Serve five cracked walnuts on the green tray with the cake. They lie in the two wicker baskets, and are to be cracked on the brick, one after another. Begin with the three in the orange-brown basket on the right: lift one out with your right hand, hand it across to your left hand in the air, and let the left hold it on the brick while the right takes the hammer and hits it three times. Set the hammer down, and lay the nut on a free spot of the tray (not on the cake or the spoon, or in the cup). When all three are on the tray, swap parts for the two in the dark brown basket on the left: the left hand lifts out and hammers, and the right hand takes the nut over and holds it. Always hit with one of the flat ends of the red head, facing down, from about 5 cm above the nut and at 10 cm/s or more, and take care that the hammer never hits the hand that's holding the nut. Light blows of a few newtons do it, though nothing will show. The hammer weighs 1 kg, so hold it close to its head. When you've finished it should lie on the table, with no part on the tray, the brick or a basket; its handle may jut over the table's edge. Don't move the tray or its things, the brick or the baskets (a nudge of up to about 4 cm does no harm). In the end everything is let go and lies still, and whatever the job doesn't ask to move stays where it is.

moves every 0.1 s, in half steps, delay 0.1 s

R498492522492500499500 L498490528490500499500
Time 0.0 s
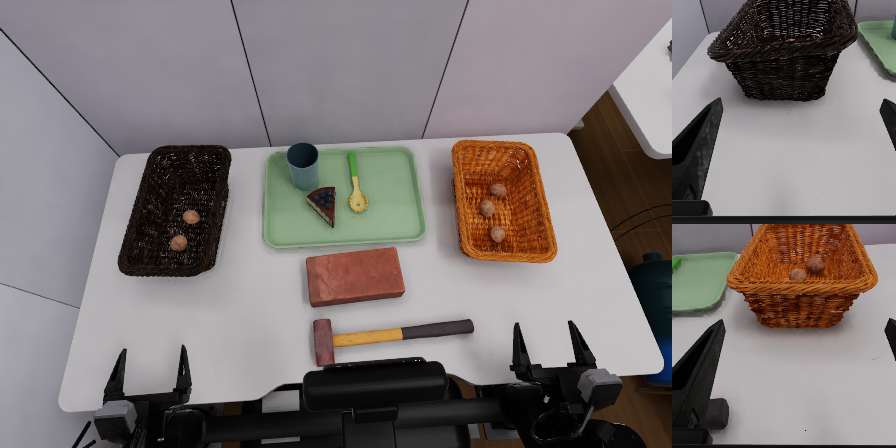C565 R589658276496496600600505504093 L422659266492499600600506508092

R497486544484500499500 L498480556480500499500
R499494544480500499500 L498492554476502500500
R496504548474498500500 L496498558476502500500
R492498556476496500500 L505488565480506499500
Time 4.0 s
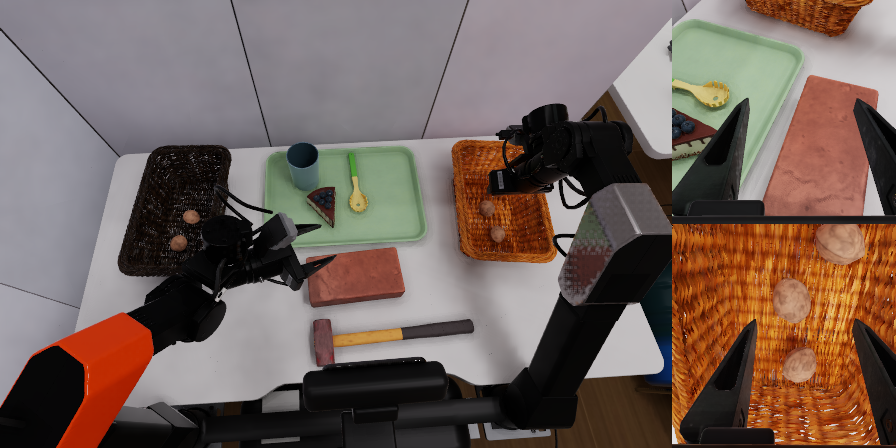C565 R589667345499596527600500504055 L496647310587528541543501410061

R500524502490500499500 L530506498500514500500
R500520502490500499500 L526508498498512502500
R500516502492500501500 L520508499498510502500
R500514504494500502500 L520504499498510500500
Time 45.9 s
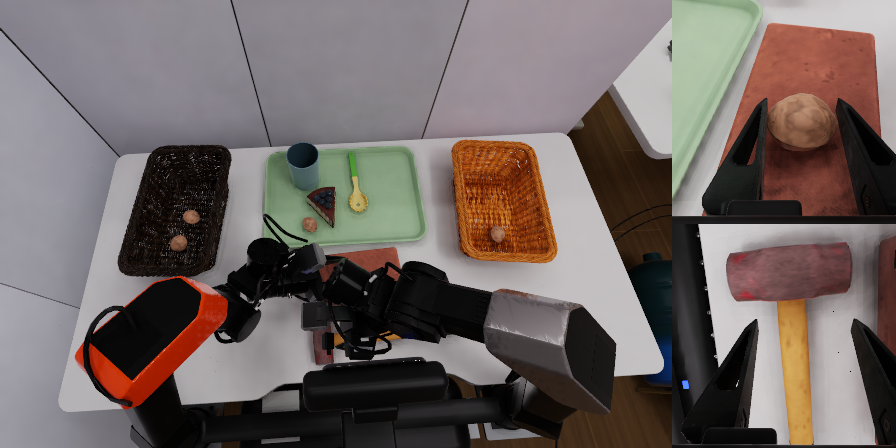C565 R501674274456590496497503600053 L506673306592529528529500404039

R498518494504490496500 L496514498
R498518494504492496500 L496512500
R500514496504496496500 L496510500
R500508498 L496506500
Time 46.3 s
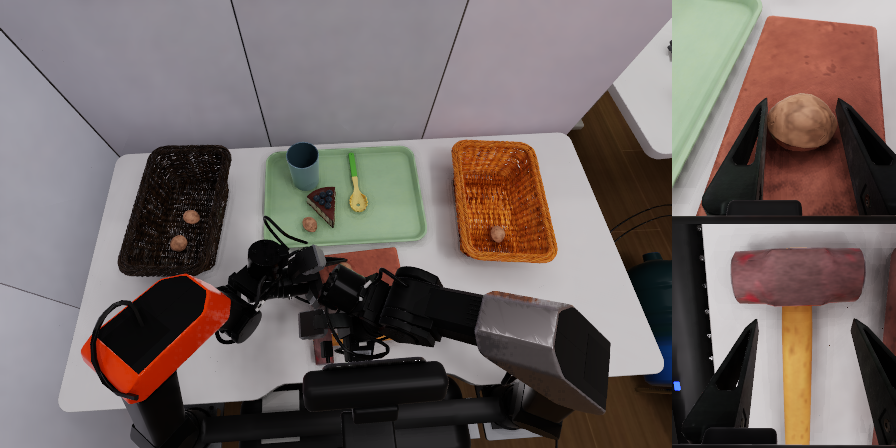C565 R501676273457590496491501600053 L506675306592529528529500404039

R502504500 L496504500
L496502500
L496502500
hold
hold
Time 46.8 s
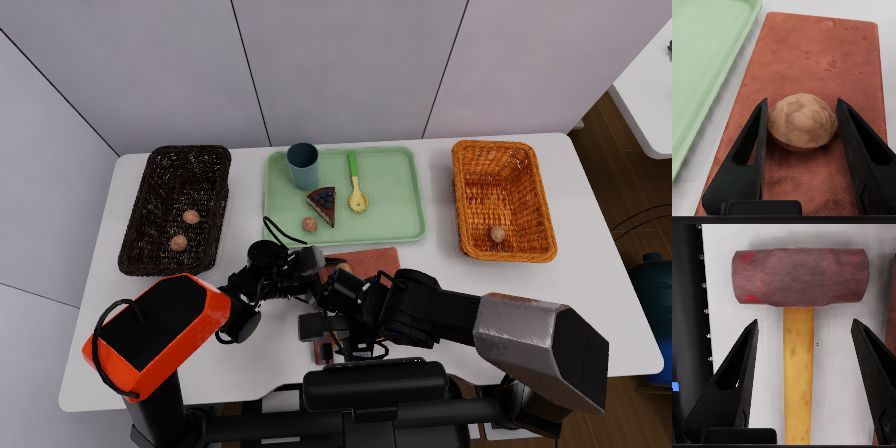C565 R501677273458590496491500600053 L506676305591529528529500404039

hold
R506524498501500488500 L500504500
R512544499502500478500 L500506500
R510554497499498480491 L500506500
R504550498499498488491 L500506500
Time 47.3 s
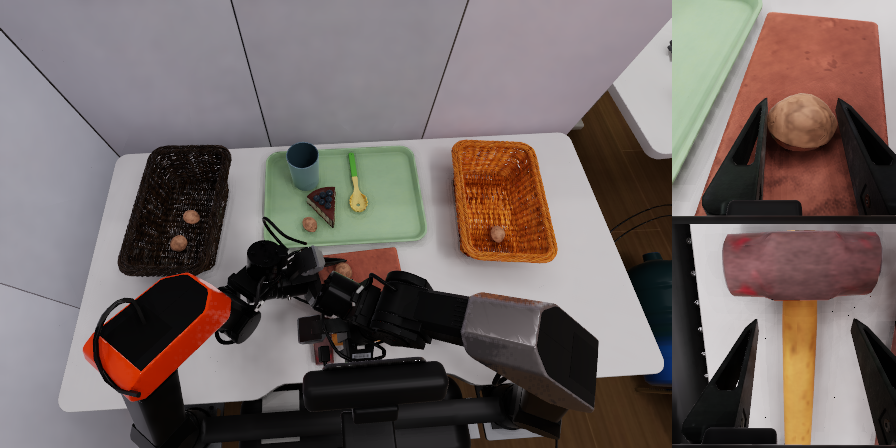C565 R502682273465594497490499600052 L505676306592529528529500404039

R502540500500500494494 L500504500
R500532498
R500518498500500498460
R500508498498500500460
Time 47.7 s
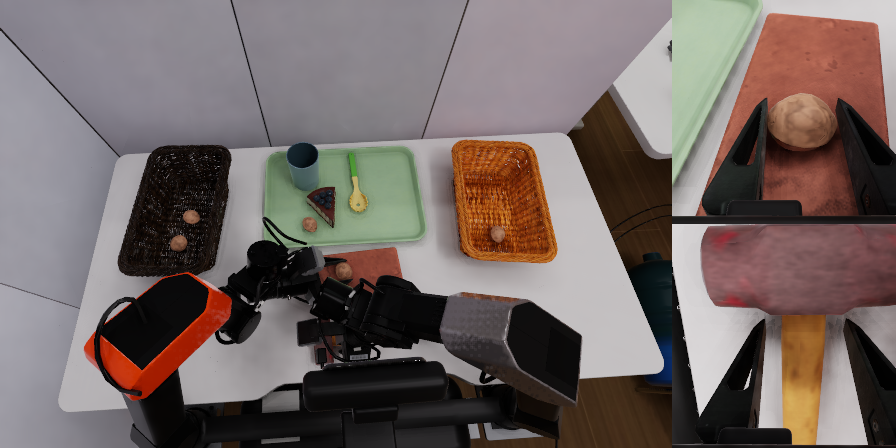C565 R503688273469595497490500599037 L506676306592528528529500404039

R500502500498500500470
R500500502500500500478
R498500502500500500478
R498500500500500500477
R510474495489510507490
R525448490477518512490
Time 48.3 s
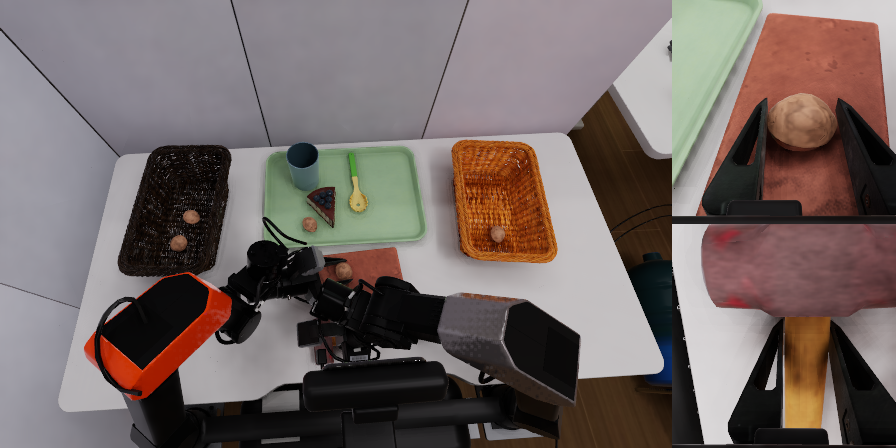C565 R503689273469595496490501600024 L506676306592528528529500404039

R521452492483514511490
R518436499485514517490
R504418506480520529490
R507406513478526532490
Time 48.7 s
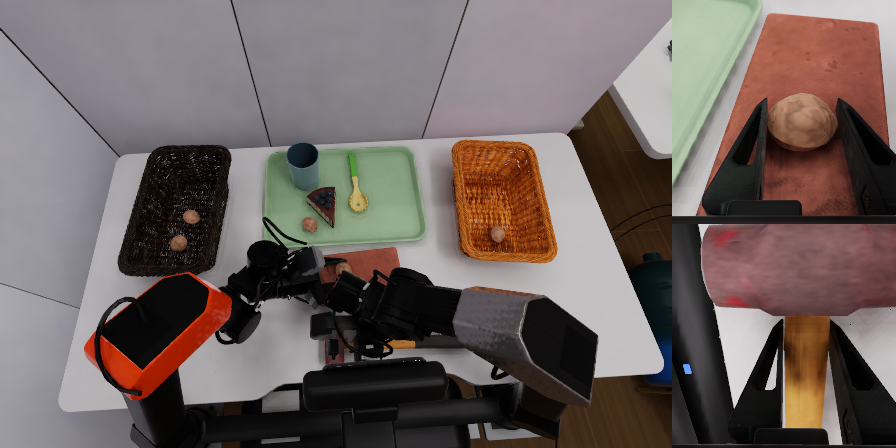C565 R509686270468593484500517598024 L506676306592528528529500404039

R509408517480526533490
R507414517478524532490
R507420519476524530490
R504426524478526530490
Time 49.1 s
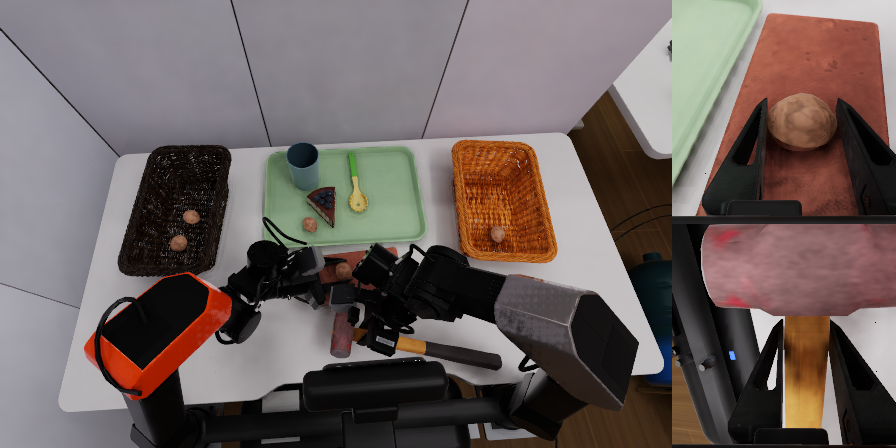C565 R512675272453584474514537592024 L506676306592528528529500404039

R504430524478526530490
R502434526478524530490
R498436528478524530490
R494438530478524530490
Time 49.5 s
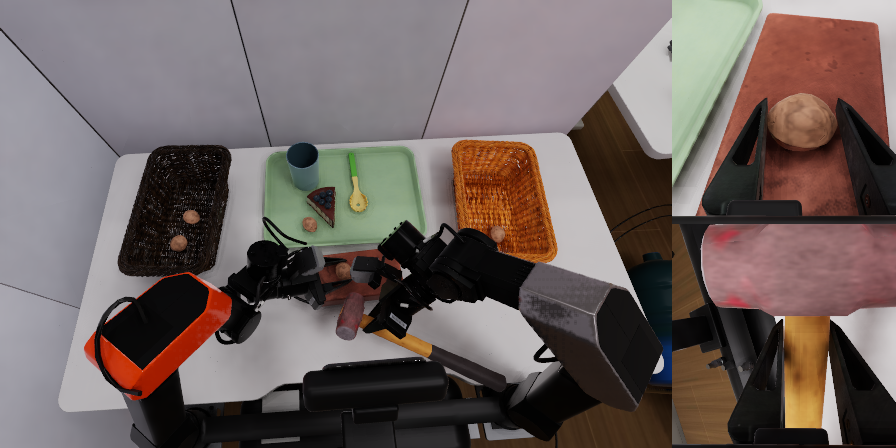C565 R515668276438572468525556579024 L506676306592528528529500404039

R492440527478522530490
R490442525478522530490
R490444525480522531490
R488444525480522531490
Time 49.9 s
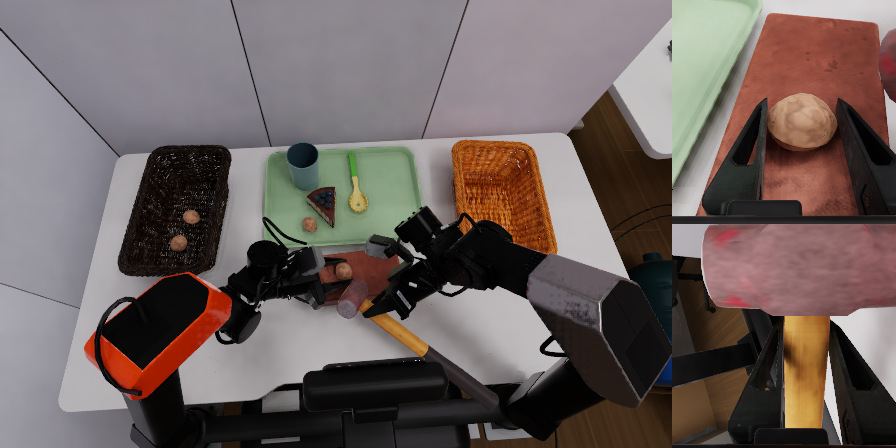C565 R514664281425558468531574560024 L506676306592528528529500404039

R486444525480522531490
R484444525482522531490
R486444523482520531490
R486442521484520533490
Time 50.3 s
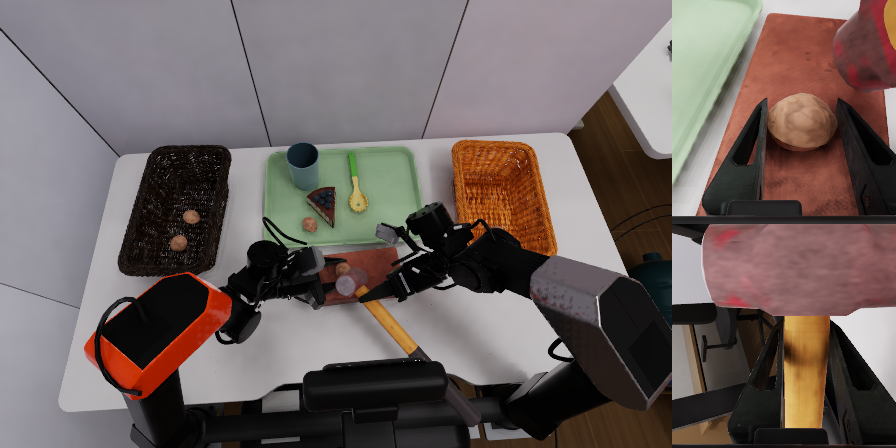C565 R511660286414543473532587537024 L506676306592528528529500404039

R484442521485520533490
R485444519490518531490
R487446517492514529490
R489448515496512526490
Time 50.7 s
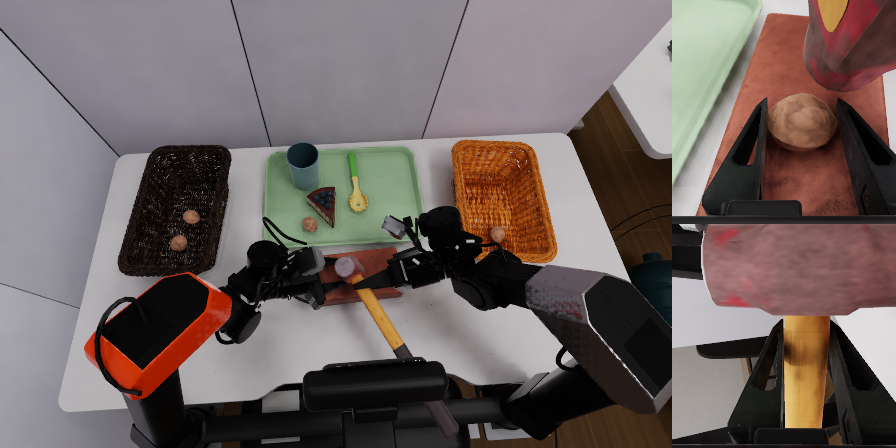C565 R509657290406528482525596515024 L506676306592528528529500404039

R493456508505504518490
R493458508507504517490
R489454511502506520490
R487452513502510522490
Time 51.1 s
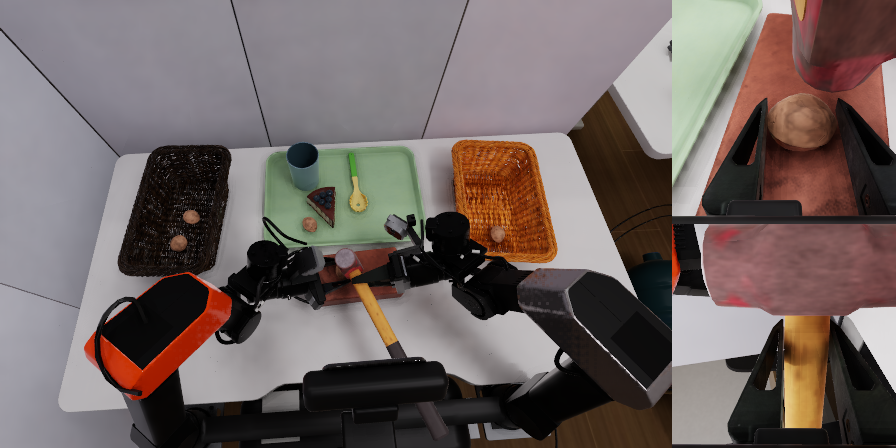C565 R508656292403521487520598504024 L506676306592528528529500404039

R487456511502510520490
R492460505505504514490
R494460500511498513490
R496456500515498513490
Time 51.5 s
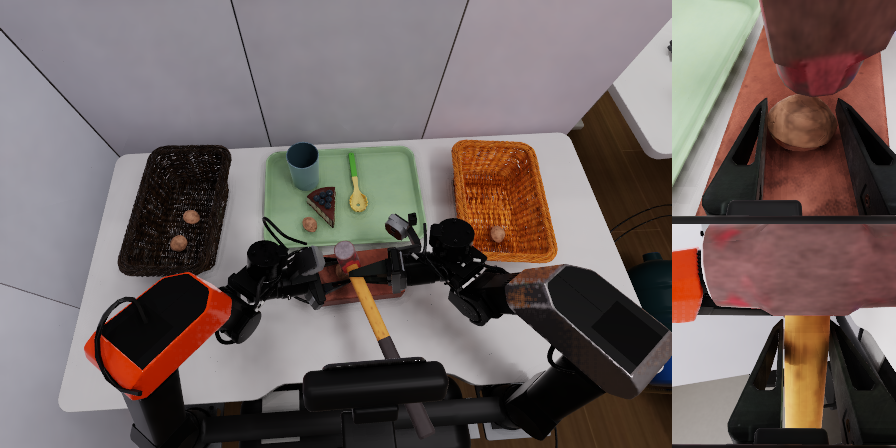C565 R506656294402516493517599495024 L506676306592528528529500404039

R498454500517498513490
R498454498515498513490
R498454500515498513490
R498460498513498511490
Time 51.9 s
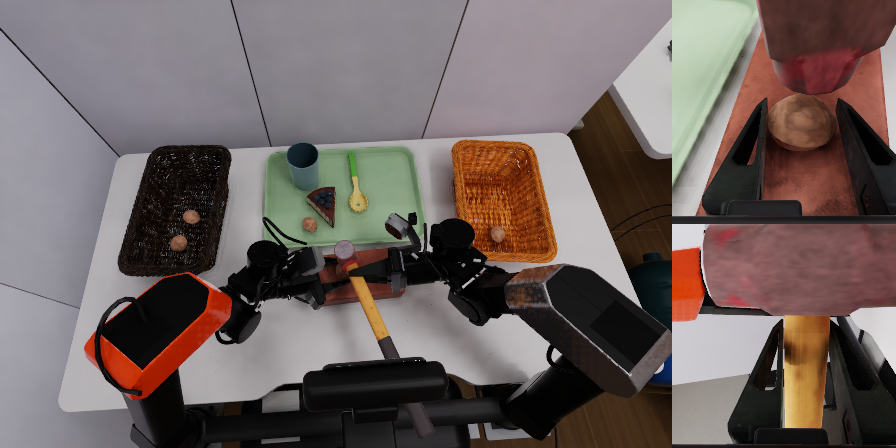C565 R506654294401514493515599497024 L506676306592528528529500404039

R498474500510498507490
R498486500
R500494500
R500498500
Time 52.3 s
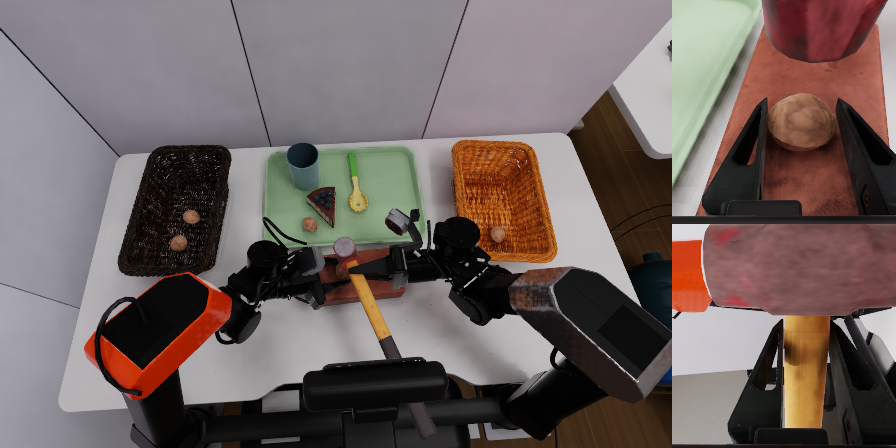C565 R506650294401511492511599502024 L506676306592528528529500404039

hold
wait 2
R498486500
R498470500
R498500500
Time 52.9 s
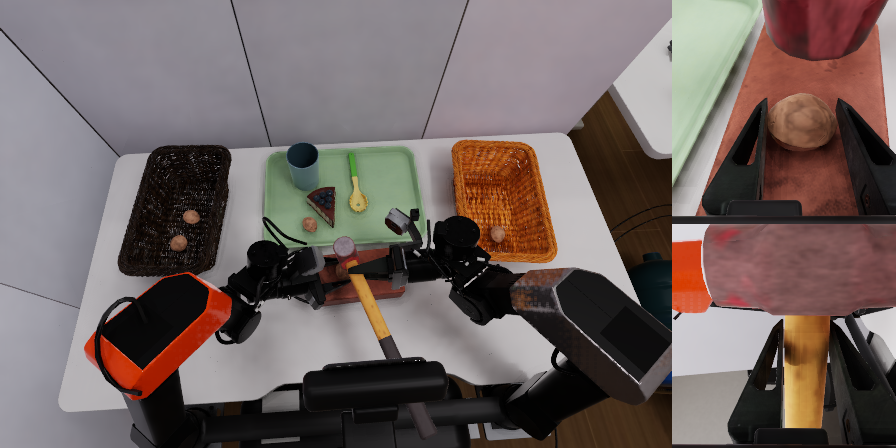C565 R505650294401512492512599501024 L506676306592528528529500404039

R500538500
R500578498
R500604500490500493490
R500594502490500493490
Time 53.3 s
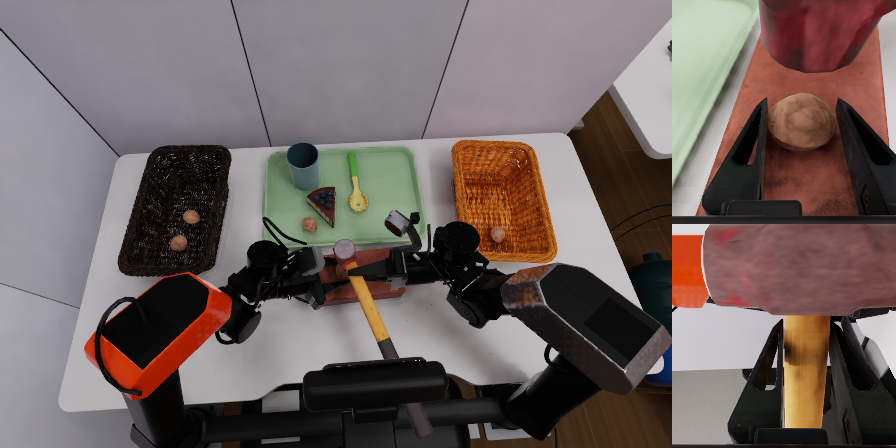C565 R505654294401509493508599506024 L506676306592528528529500404039

R500532502492500493490
R500472500494500496490
R502446502
R504424500
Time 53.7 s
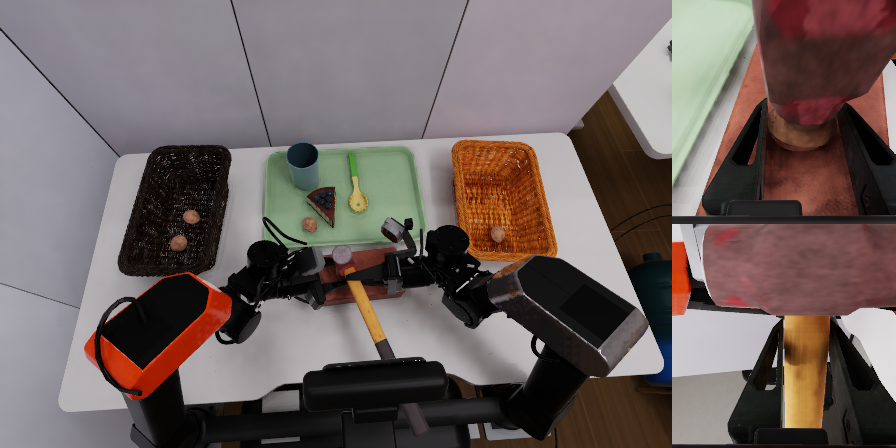C565 R505658294401513492513599501024 L506676306592528528529500404039

R504412498
R504468496
R502524496
R500578498
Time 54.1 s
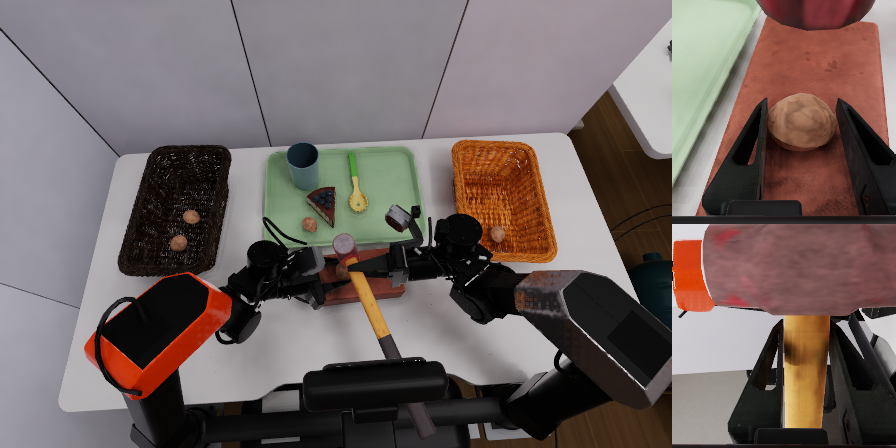C565 R505647294401509493509599505024 L506676306592528528529500404039

R500604500490500493490
R500596502490500493490
R500532502492500495490
R500472500494500496490
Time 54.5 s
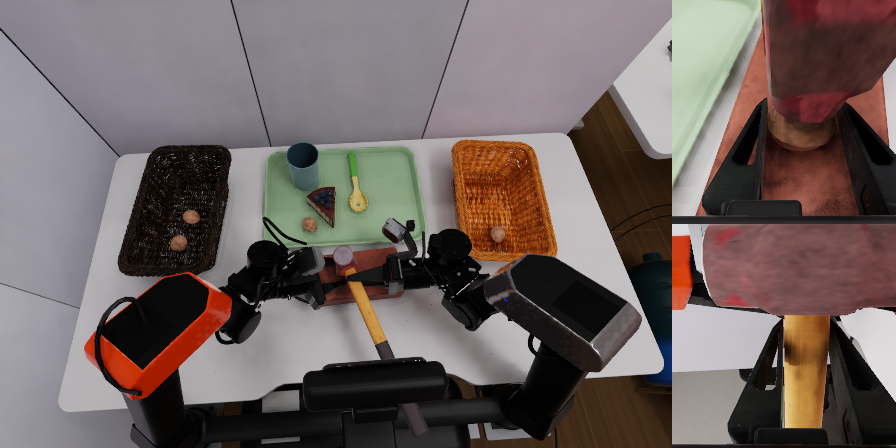C565 R505660294401510492510599504024 L506676306592528528529500404039

R502446502
R504422500
R504410498504500504490
R504466496
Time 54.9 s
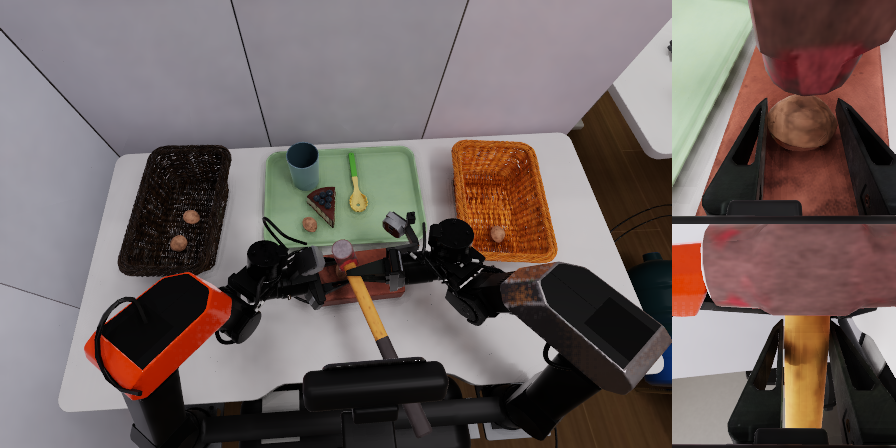C565 R505652295401513492513599500024 L506676306592528528529500404039

R502524496506500504490
R500578498
R500606500490500493490
R500596502490500493490
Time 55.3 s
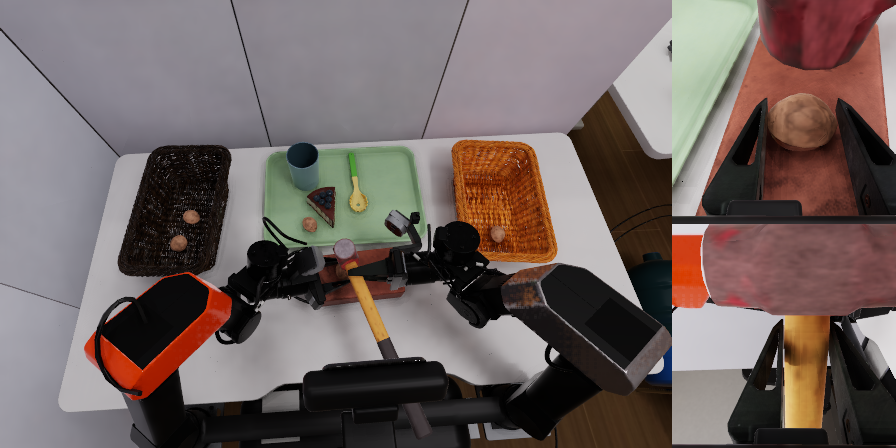C565 R505654294401509493508599506024 L506676306592528528529500404039

R500532502492500495490
R500472500494500496490
R502446502
R511426493512494497490
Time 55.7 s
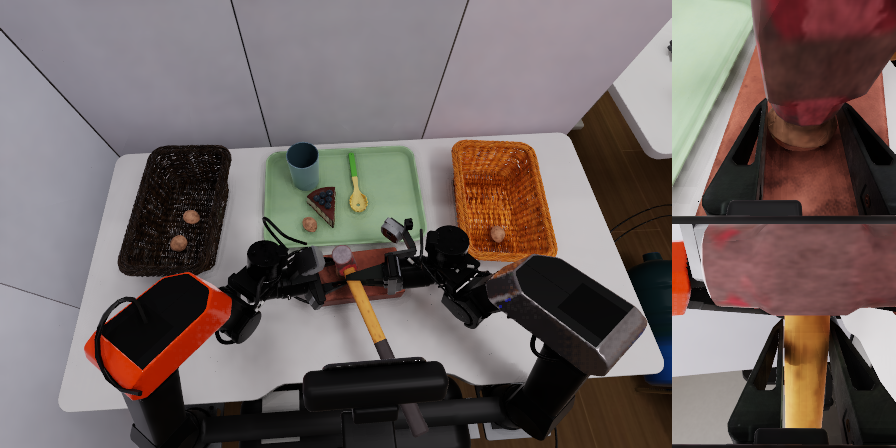C565 R505659294401513492513599500024 L506676306592528528529500404039

R517418483523486494490
R524436476527480490490
R526454476531478488490
R528478476527478486490 L494484502498496502490
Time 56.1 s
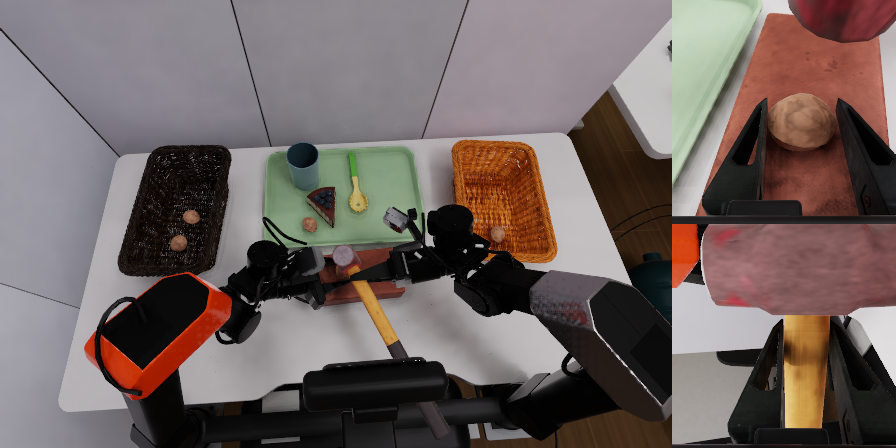C565 R507649291404522484519597518024 L506676306592528528529500404039

R526494476523478484490 L488468505498494504490
R524502476523478484490 L475452518498490506490
R520506477523478482490 L467440534500484506490
R514514475521478482490 L462436551502480506490
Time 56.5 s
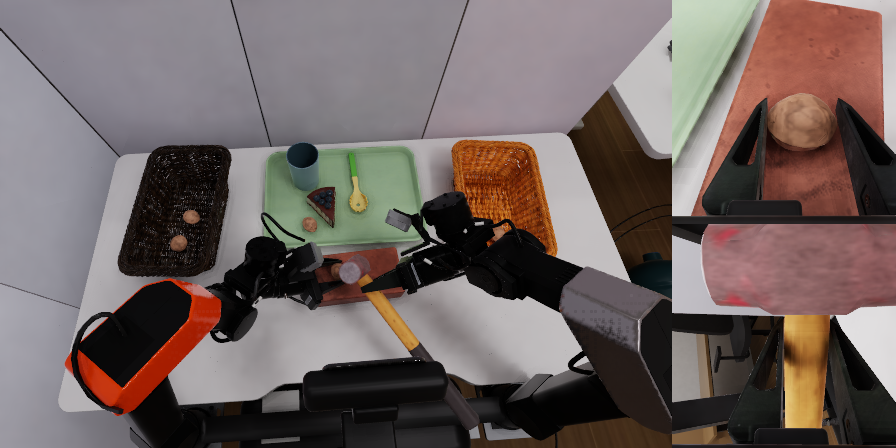C565 R512648286410537476524587544024 L502675306588537529533495406039

R510522471517476481490 L462440555502482506490
R507528466518474479490 L457454561501480508490
R506530468518476479490 L457462563501480510490
R502532468517476481490 L459470563499480510490
